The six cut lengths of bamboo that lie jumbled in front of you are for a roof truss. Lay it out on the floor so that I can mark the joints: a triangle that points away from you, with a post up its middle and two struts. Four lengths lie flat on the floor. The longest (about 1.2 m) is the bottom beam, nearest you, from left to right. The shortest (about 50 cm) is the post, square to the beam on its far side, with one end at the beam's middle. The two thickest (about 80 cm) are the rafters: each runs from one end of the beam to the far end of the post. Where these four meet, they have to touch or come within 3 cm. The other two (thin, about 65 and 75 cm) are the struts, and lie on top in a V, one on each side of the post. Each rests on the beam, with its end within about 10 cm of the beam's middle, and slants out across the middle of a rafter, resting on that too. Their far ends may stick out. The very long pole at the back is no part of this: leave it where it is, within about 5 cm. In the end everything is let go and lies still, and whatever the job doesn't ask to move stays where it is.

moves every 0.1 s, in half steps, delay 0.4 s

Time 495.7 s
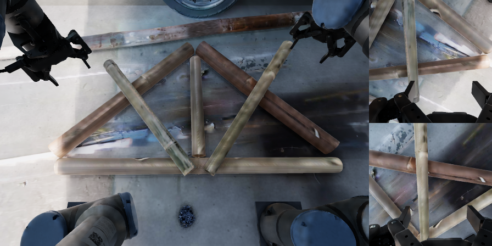C567 R598613352501600502582501443087 L425612330500600501421500439087

R580502498498500500500
R560502500
R528500501
R512500501
hold
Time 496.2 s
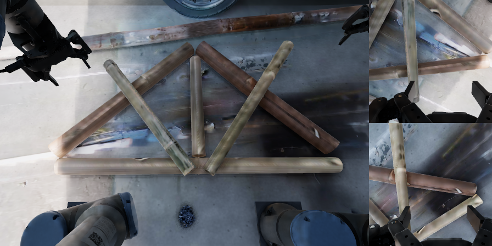C567 R628611351500600501582501443087 L425612330500600501421500439087

hold
hold
hold
hold
hold
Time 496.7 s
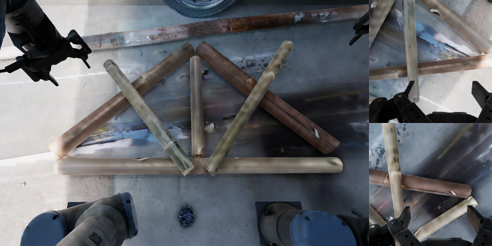C567 R631611351500600501582501443087 L425612330500600501421500439087

hold
hold
hold
hold
hold
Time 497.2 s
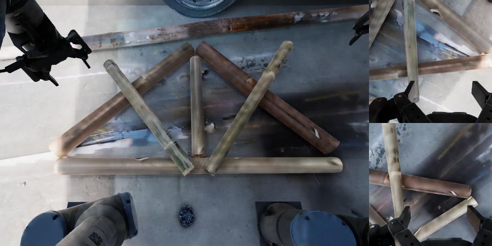C567 R631611351500600501582501443087 L425612330500600501421500439087

hold
hold
hold
hold
hold
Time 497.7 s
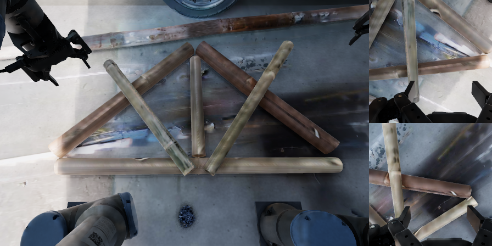C567 R631611351500600501582501443087 L425612330500600501421500439087

done
